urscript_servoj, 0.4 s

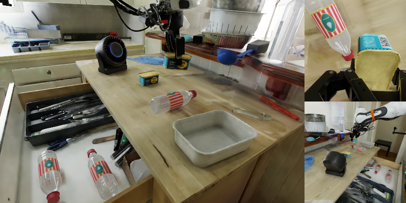R joints -17 30 -4 -80 1 122 15, 712 -266 150, 21 -10 -97, 57 82 3, 54. Camera 192 -631 312, 65 59 -47, 69 -72 4
servoj([-0.2921, 0.5188, -0.0750, -1.3992, 0.0099, 2.1366, 0.2622])
rq_move(98)

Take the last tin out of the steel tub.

servoj([-0.2845, 0.4918, -0.0147, -1.5520, 0.0051, 2.3098, 0.0561])
rq_move(214)
